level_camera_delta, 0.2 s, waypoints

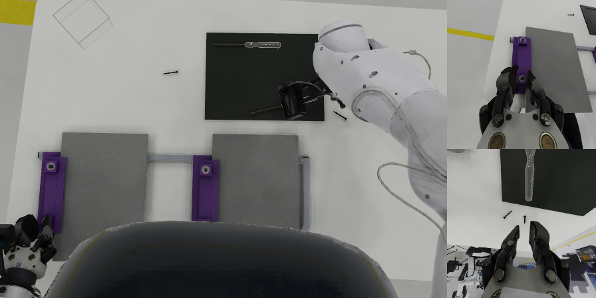R 241 1010 305, 17 98 5, -22 -1 97, 19. L -359 998 35, 6 51 86, 99 -14 1, 16. Camera 1062, 0 98 18, 100 0 0

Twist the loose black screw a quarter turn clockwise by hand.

R500500500500500500499 L502494500455480481501
